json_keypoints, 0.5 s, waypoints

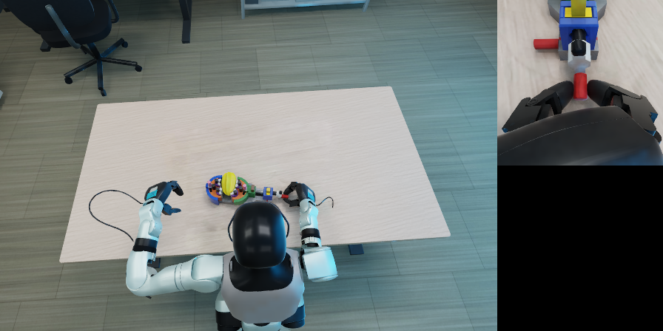R 317 -122 23, 15 72 -68, 98 -18 2, 13, tips -10 72 124, -9 93 122, -47 42 55. L 261 272 174, -3 -49 -87, 100 -7 0, 47, tips 13 52 127, 14 108 132, 46 40 54. Camera -112 27 1105, 47 -1 -88, -5 -100 -2
{"right": {"points": [299.7, -208.0, 104.9, 301.0, -119.1, 22.6, 333.9, -125.2, 23.3], "thumb": [-9.9, 72.3, 124.1], "index": [-9.1, 93.3, 122.4], "middle": [-46.9, 42.4, 55.5]}, "left": {"points": [264.8, 331.1, 277.9, 294.6, 269.4, 173.7, 227.2, 274.2, 173.5], "thumb": [12.9, 51.6, 127.4], "index": [14.2, 107.9, 131.6], "middle": [45.8, 39.6, 54.2]}}

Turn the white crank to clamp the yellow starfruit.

{"right": {"points": [297.1, -205.5, 102.6, 302.0, -117.2, 20.9, 321.7, -120.5, 20.9], "thumb": [-10.0, 72.2, 124.1], "index": [-9.2, 93.6, 122.5]}, "left": {"points": [264.7, 331.2, 277.8, 297.3, 269.3, 173.7, 224.5, 274.4, 173.5], "thumb": [12.8, 52.0, 127.4], "index": [14.1, 107.4, 131.5]}}
